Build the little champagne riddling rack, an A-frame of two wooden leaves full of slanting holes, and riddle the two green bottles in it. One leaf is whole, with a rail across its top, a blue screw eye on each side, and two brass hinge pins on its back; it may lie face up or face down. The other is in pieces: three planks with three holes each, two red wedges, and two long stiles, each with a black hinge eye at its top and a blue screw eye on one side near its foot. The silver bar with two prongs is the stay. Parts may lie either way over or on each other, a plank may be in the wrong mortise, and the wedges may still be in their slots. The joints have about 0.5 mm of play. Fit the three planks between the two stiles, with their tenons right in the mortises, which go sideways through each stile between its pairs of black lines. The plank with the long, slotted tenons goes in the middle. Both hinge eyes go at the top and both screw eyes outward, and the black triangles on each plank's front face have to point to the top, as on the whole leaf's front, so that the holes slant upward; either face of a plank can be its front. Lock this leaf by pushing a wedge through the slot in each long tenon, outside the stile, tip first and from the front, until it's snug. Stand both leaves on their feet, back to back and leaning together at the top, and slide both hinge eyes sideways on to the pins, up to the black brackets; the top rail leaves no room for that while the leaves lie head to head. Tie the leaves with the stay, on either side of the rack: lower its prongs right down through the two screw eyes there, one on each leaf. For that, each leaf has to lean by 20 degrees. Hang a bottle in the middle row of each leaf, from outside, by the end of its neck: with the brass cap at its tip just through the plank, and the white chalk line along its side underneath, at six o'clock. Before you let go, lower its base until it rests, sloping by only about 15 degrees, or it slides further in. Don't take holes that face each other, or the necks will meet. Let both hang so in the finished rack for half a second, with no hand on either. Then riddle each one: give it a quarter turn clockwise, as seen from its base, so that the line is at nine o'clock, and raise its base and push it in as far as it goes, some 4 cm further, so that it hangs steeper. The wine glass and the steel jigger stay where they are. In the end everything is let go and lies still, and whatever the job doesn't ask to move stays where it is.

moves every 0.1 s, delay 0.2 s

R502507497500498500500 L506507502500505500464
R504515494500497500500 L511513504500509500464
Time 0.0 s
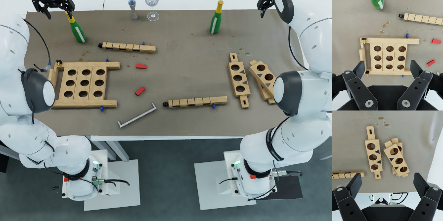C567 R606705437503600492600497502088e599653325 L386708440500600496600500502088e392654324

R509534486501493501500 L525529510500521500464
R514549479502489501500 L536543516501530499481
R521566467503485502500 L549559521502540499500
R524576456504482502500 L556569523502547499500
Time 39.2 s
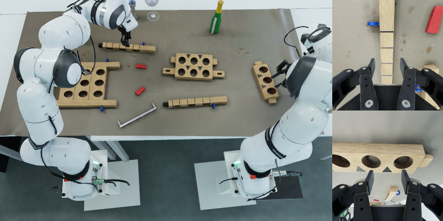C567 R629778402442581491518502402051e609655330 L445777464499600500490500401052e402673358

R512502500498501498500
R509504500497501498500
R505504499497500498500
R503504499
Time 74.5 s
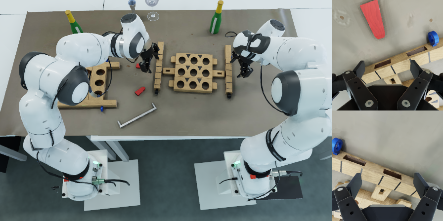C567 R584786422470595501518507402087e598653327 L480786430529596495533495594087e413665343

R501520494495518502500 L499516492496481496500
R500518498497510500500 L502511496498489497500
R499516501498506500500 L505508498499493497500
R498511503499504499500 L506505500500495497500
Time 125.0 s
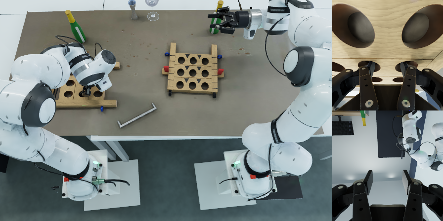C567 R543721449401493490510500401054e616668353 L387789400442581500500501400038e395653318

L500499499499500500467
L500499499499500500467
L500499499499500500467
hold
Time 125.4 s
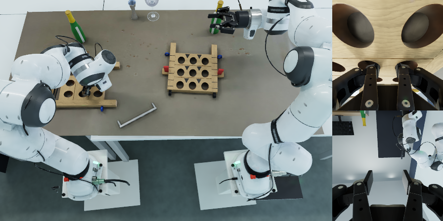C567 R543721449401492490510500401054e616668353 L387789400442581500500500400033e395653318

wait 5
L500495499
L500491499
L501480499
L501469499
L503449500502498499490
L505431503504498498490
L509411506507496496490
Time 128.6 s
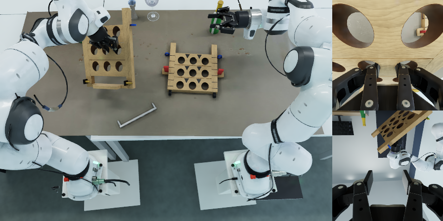C567 R543721449401493490510500401054e616668353 L440740424536593502593464489033e390652308

L543483541484461472490
L544482541480463472490
L544482541478465471490
L545482541475467471490
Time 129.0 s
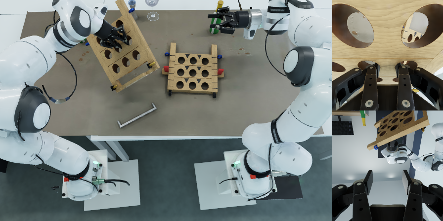C567 R543721449401493490510500401054e616668353 L453739432560580504575442530033e393653316

L545482541473468471490
R497500500 L545481539469471470490
R494500500 L546480538467474470490
R487499499 L545479538465477469490
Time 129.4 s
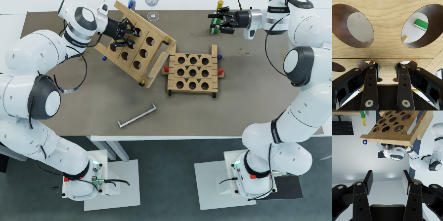C567 R543721449401493490510500401054e616668353 L467739441579561507543437564033e398655326

R481499499 L545478538463479469490
R473498498 L545478538462482469490
R468497499 L546478538461485468490
R464497501 L543479537463488470490
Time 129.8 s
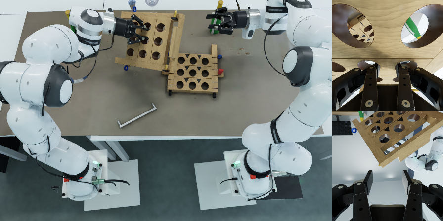C567 R540721448401493487513500401054e615668353 L481739449593537507511456589033e403660338

R463495501500504500500 L540479535465490473490
R466494502499505501500 L529479531472493478490
R470494502499505501500 L520477526478494482490
R477494502499506501500 L509475520485496487490
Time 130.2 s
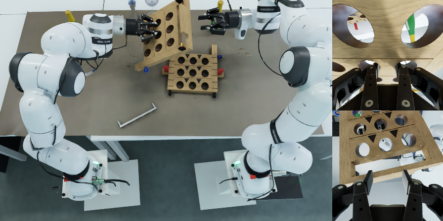C567 R530721447401494485515501401054e612668354 L494739456598516508494486599033e408667349

R483495502499506501500 L502474514490497491490
R489495502499506501500 L498474511493497493490
R493496502499506501500 L497474509494497493490
R495496502499506501500 L498475508494497493490
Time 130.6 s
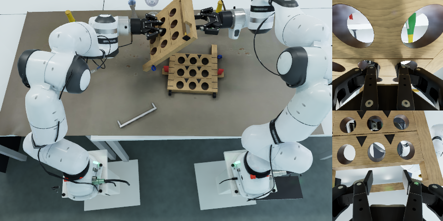C567 R525720446401493485515501401054e611668354 L497739459599511508492494600033e410670353

R495496502499506501500 L498476507494498493490
R495496502498506501500 L498479506495498495490
R495496502498506501500 L498486503496499497490
R496497500499504500500 L499492501
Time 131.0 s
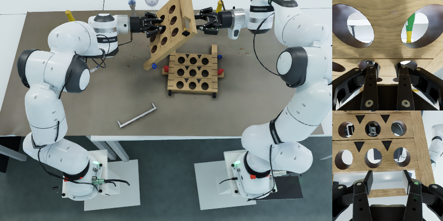C567 R525720447401493486514501401054e610668354 L497735461599507509491497600033e409670353

R498497498500503499500 L500497498
R499497499 L501499497
R501497499 L500500497
R501499500 L499501498
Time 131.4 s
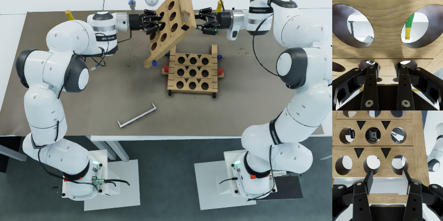C567 R523720447401493490510500401054e610666353 L497733461599506510490500600033e409670353

R502500501 L499501498
R502500502 L499501498
R502500502 L499501498
L499501498
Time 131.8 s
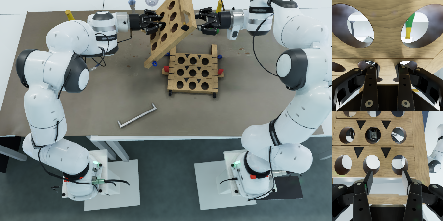C567 R523719447401494490510500400054e609665351 L497733461599506510490500600033e409670353

hold
hold
hold
hold
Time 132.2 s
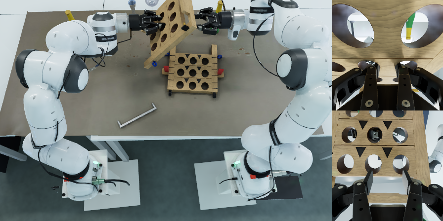C567 R524719447401494491509500400054e609665351 L496733461599506510490500600033e408670353

hold
hold
hold
hold
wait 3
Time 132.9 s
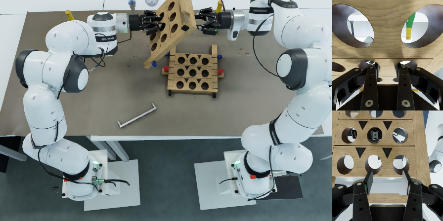C567 R524720447401493490510500400054e609666352 L496733461599506510490500600033e408669352

hold
hold
hold
hold
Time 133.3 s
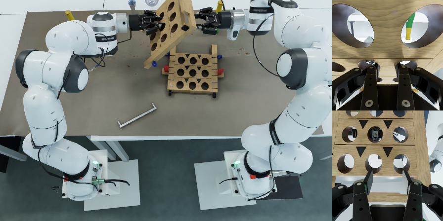C567 R524719447401493490510500400054e609666352 L496733461599506510490500600033e408669352

hold
R497501499
R493501498
R486500497
R479500497
R473501498499501500500
R469502499
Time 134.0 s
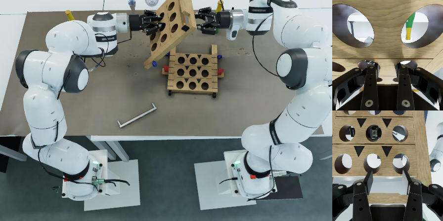C567 R521718446401492488511501401054e609666352 L497733461599506510490500600033e408669352

R468503500
R470503500
R474503500
R478503500
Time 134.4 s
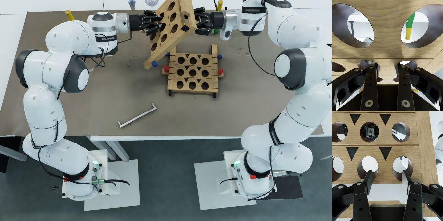C567 R513718445401491488512500401054e607666353 L496733461599506510490500600033e408669352

R483503501
R486503502
R491503502
R493504503
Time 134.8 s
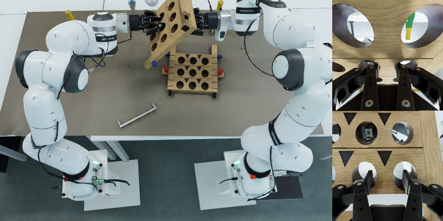C567 R508718444401491488512500401054e606666353 L497733461599506510490500600033e408669352

R495504503
R495504503
R495504503
R495504503
R496503502
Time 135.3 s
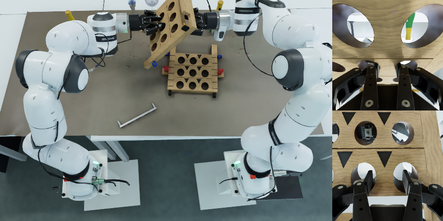C567 R508718445401491488512500401054e605666353 L496733461599506510490500600033e408669352

R497503500
R500502499
R501502499
R502501499
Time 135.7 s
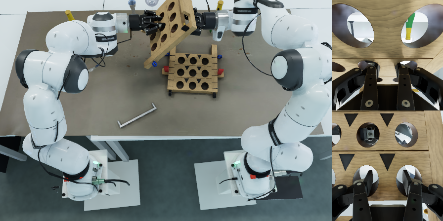C567 R506718445401492490510499401054e605666353 L496733461599506510490500600033e408669352

R502500499
R501499498
R500499498
R500498498
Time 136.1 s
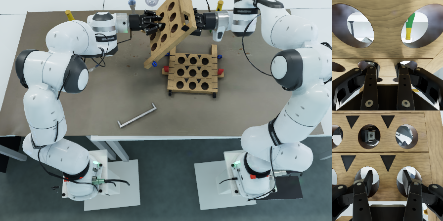C567 R507719446401492490510500400054e605666353 L496733461599506510490500600033e408669352

R500498498
R501498498
R501499498
R501499498
hold
R500500499500500500460
R500500500500500500460
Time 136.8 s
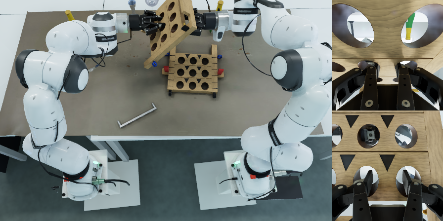C567 R507718445401492490510500400054e604666352 L496733461599506510490500600033e408669352

R500500500500500500460
R500500500500500500462
R500500499500499500466
R500500499500499500466
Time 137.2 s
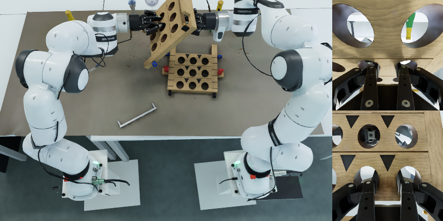C567 R507718445401492491509500400034e604665352 L497733461599506510490499600033e409669352

R500500499500499500466
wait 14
L499501502500499500521
L499501502500499500521
L499501502500499500521
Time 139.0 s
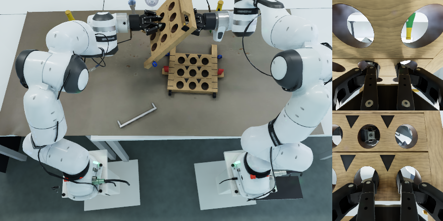C567 R507718445401492491509500400034e604665352 L497733461599506510490499600033e409669352

L499501501500500500517
R500500504 L500502499
R501500505 L500502498
R501500505 L500502498
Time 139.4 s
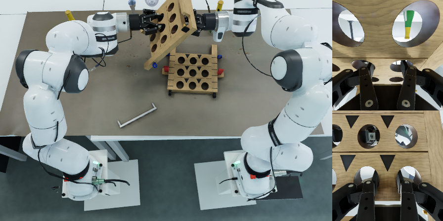C567 R506719444401492489511500401034e604665352 L497733461599506511489500599054e409669352

R501500505 L500502498
R501500505 L500502498
R501500505 L500502498
R501499504 L500502498
R500499504 L500502498
R500498502 L500503498
R500497502 L500502498
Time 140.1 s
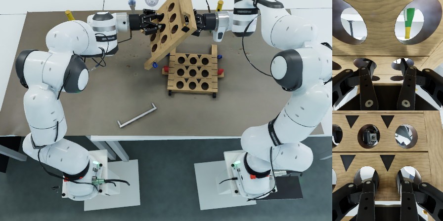C567 R507719444401493489511500401034e604666352 L497733461599506511489500599054e408669352

R500497502 L498502498
R500497502 L496502498
R499497501 L490502497
R499497500 L484502497
R499496499 L474502496
R498493497 L467506492
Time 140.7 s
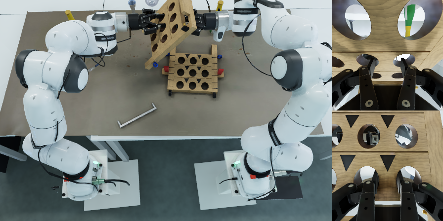C567 R507720446401494491509499400033e605666353 L495731462599504510490500600054e407669353

R498492496 L463508488500500504500
R498492496 L461510484499500505500
R498492497 L468511481499501505500
R498493498 L475511480499501504500
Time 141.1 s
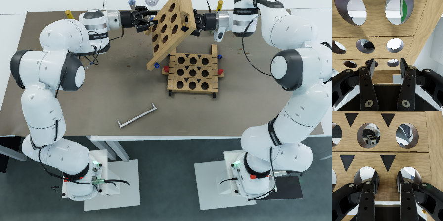C567 R507720445401494490510499400033e605666353 L484729464599502511489499599054e404669353

R499494500 L486512481499501504500
R499496500 L494514483499501504500
R500497500 L499514484499501505500
L500514484499501505500
